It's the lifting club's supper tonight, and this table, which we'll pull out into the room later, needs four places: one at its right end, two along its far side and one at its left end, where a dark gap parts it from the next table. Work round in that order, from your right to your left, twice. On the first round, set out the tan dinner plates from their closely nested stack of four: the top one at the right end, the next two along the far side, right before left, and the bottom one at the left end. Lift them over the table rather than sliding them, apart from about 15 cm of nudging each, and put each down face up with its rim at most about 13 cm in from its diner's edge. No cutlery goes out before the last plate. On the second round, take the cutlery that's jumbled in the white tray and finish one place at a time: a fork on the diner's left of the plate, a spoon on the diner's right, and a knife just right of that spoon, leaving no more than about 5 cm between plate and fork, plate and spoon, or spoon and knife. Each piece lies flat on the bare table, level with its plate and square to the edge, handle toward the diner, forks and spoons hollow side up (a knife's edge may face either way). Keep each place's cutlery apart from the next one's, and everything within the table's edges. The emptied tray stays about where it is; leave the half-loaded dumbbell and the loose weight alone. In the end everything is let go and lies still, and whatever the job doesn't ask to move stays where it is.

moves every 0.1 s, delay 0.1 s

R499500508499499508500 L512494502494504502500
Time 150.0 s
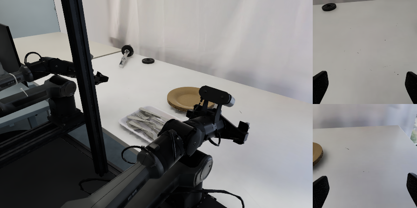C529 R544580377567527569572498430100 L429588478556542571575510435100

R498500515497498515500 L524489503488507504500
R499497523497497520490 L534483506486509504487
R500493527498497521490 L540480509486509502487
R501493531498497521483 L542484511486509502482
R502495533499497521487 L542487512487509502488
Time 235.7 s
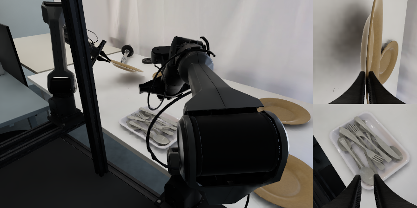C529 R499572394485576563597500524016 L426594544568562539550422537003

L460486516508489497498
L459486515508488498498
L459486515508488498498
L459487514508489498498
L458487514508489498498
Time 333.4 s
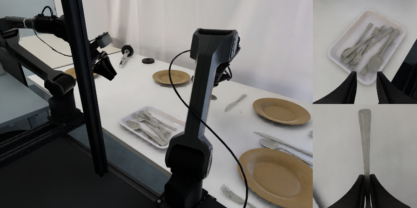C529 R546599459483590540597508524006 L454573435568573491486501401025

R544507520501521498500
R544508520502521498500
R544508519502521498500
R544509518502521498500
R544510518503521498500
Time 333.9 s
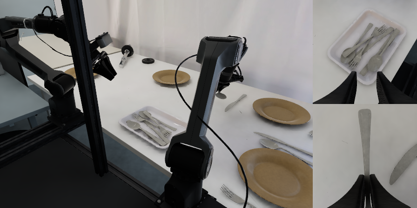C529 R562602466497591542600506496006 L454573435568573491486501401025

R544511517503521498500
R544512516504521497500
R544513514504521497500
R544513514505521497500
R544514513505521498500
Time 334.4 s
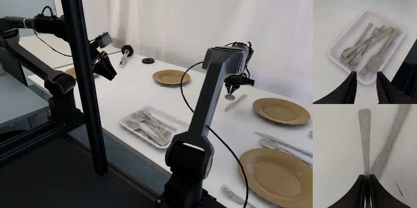C529 R579607471510590543594505467006 L454573435568573491486501401025

R544516512506520498500
R542518510506520498500
R538517508506518498500
R529513507505514498500
R524511507504511498500
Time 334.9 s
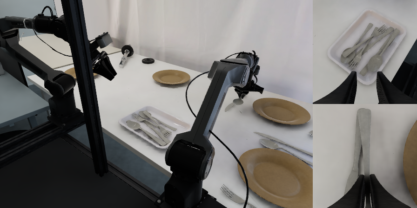C529 R594614474522588542582506443006 L454573435568573491486501401025

R520510507504509497500
R517510506504507497500
R514509504503506498500
R511508505503503498500
R508507505503502498500
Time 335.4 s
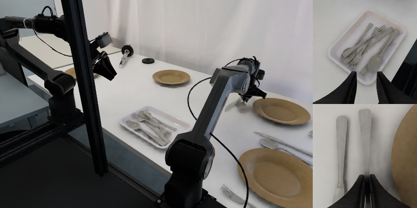C529 R600619474527587540575507434006 L454573435568573491486501401025

R506507505502501497500
R506508506502501497500
R505509505502500497500
R504507506503500498500
R504504506503500498500
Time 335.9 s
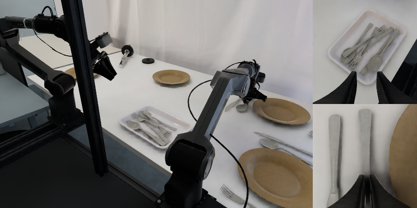C529 R601622474529587540574507433006 L454573435568573491486501401025

R503503505
R502503504502500498515
R502503504502500498515
R502503504502500498509
R501503502
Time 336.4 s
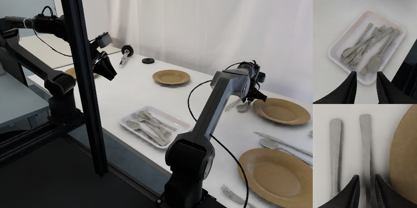C529 R602622475530586542574507433020 L454573435568573491486501401025

R500504501
R499504500
R499503500
hold
hold
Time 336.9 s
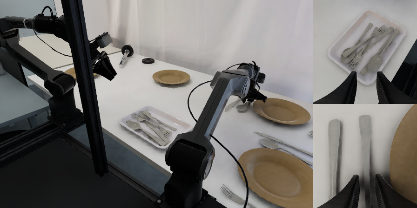C529 R602623476531585542574507433020 L454573435568573491486501401025

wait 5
R498485499499499500500 L505503501496494503500
R496470498 L510506502493488506500
R496471498 L509505502493489505500
R486466495500496500500 L511504503492487505500
R477465492499493500500 L513505503492485505500
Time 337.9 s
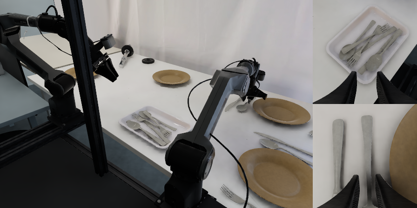C529 R601619475530586541574506433020 L456575436564576493495495400025

R478473492499494500500 L511504501492487504500
R475475492499493500500 L512505501491485504500
R471476490499492501500 L514506502491483505500
R467475486499491501500 L516508502490480507500
R465473486500491500500 L517509503490479507500
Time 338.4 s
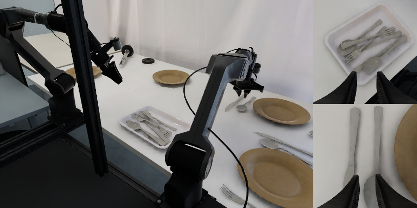C529 R591610470526588539580503440020 L460578436558581496517484403025

R465473485501492499500 L517509503490479507505
R465474484501492499500 L516510502490479507505
R465476483502492500500 L516510501490479507500
R465477482502492500500 L516511501490478507500
R465477481502492500500 L515512500490478507500
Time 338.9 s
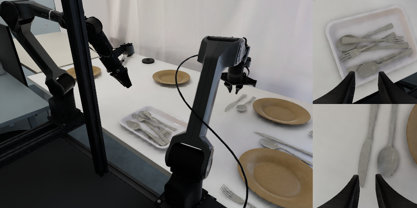C529 R577601462521589541587502450020 L467583436549587501545476414029

R466478481502492499500 L514512499490478507500
R466479480502492499500 L514513499490478508505
R466479480502492499500 L513513498490478508505
R465480479502492499500 L513514498490478508500
R465481479502492499500 L512514498490477508500
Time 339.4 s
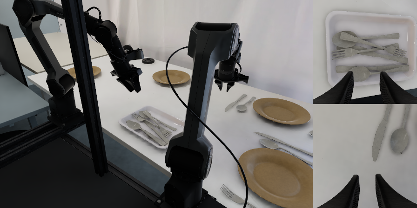C529 R563594452518588543592501460020 L474588435540592503570471435034

R465482479502492500500 L512514497490477509500
R466483478502492500500 L512514497490477509500
R466483477503492500500 L511514496491477508500
R466483476503492500500 L511515496491477508500
R466484476503492500500 L511515496491477508505
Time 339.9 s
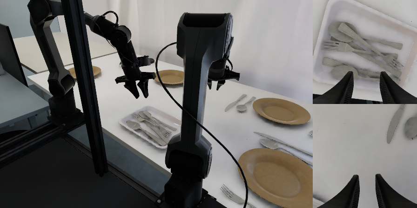C529 R549587442514588546596500471020 L480593433530595502589473463034

R466485476503492500500 L511515496491477509505
R466486476503492500500 L511515495491477509500
R466487475503492500500 L511514495491477509500
R466488474503492500500 L511514495491477508500
R466488473503491500500 L510515495491477508500
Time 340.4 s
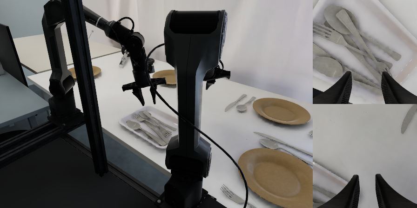C529 R536582432510586551598499482020 L487600431521598499598479495038

R466489472503491500500 L511515494491477509500
R465490471503491501500 L511515494492478509500
R465492469503491501500 L511514494492478509500
R466492468502490502500 L510514494492477509500
R467493468502490502500 L505509496494484507500
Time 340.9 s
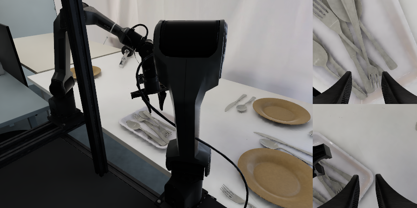C529 R522577421505582557600498494020 L493606428512599493596490527038

R467493467502490502500 L500504498496491504500
R467495467503489502500 L497501500498496503500
R467495466503489502500 L497500501499498502500
R477497477502492502500 L497500501
R480498478501493502500 L497500501
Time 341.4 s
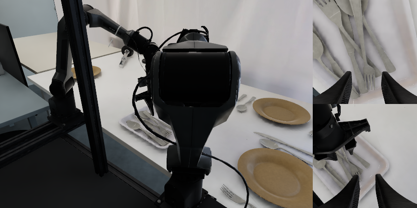C529 R510574408496579561600498508020 L494608427510599491593494537038

R481498478501493502500 L497500501
R480498477501493502500 L498500500
R486499484500495502500
R489500486500496502500
R490500486500496502500
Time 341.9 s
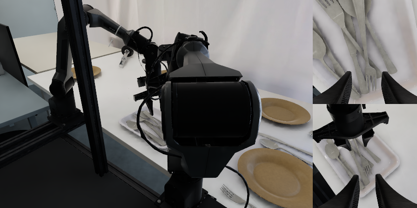C529 R504573401491577563599498517020 L494608427509599491593496538038

R489500486500496502500
R489500488500496502500
R490500489500497502500
R492500489500497502500
R492500489500497502500
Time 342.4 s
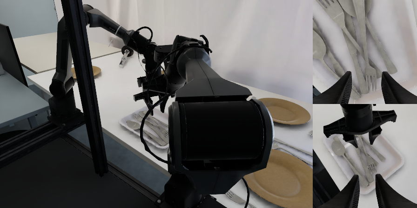C529 R501572397487575565598499521020 L494608427508599491593496538038

R492501490499497501500
R494501492
R496501494
R499502496
R499502497
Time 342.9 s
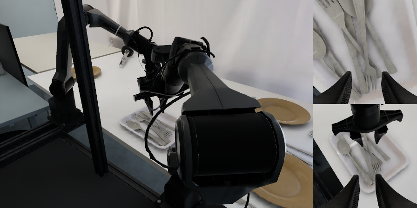C529 R499571395485574565597500523020 L494608427508599491593496538038

R499502497
R499501497
R499501497
R500501498
hold
hold
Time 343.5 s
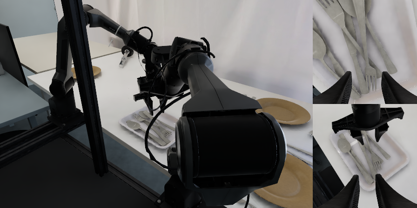C529 R499572394484575564597500524020 L494608427508599491593496538038

hold
L501511499500500500491
L502520498500499500491
L502523498500500500495
L501523498500500500494
L501520498500500500494
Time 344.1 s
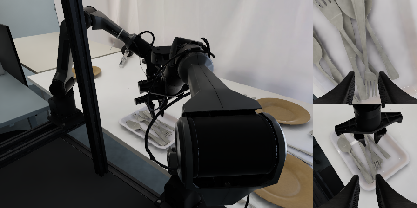C529 R499572394484575564597500524020 L494612427508599491592497539028

L500518498
L500515498
L499514498
L499513498
L499513497
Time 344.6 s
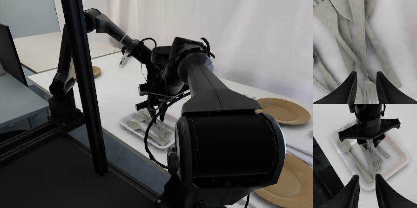C529 R499572394485575564597500524020 L495618427508599491591497540025

L499512497
L499510498
L498508498
L498506498
L498504499
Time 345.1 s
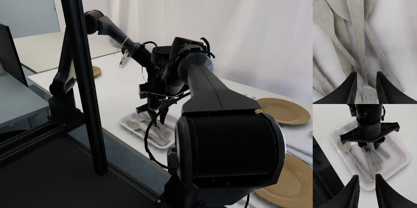C529 R499572394484575564597500524020 L495621427508599491591497540025

L497504499
L497504499
L498503499
L498502499
L499502499
hold
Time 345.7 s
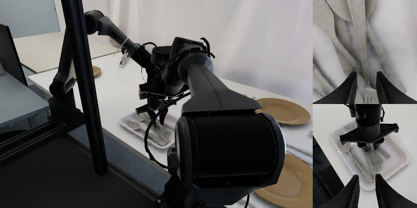C529 R499572394484575564597500524020 L494621426508599491592497539025

hold
hold
hold
L500500500501500500476
L500500500501500500476
L500500500500500500491
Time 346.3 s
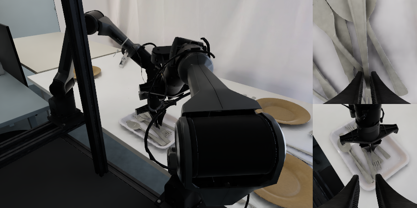C529 R499572394484575564597500524020 L494622426508599491592496539008

hold
hold
hold
L500493501
L500486501
L500478501
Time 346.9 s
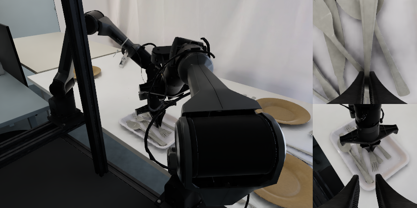C529 R499572394484575564597500524020 L494622426507599491592497539005

L501470501
L501459503
L500453504
L500464504
L501478504
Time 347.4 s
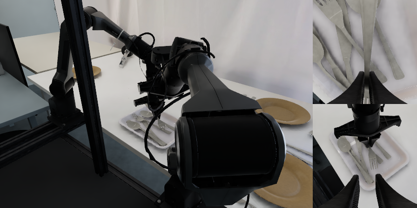C529 R499572394484575564597500524020 L493611426507599490593497537005

L502488503
L503491502
L503491502
L503491502
L503493502
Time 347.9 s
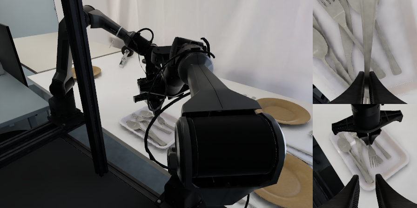C529 R499572394484575564597500524020 L493608426507599490593497538005

L502495501
L501498501
hold
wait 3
L505499513504505499506
L510499527507510498500
